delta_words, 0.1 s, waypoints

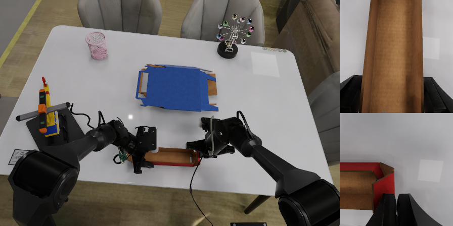R 185 750 280, -11 99 2, 99 11 -2, 0. L -1 788 284, 54 84 0, -2 0 -100, 56. Camera 814, 8 86 51, 100 -9 0

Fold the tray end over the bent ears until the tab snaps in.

R left 2 down 3 near 1 cw 1 tipright 1 open 1 L right 0 tipaway 0 close 1
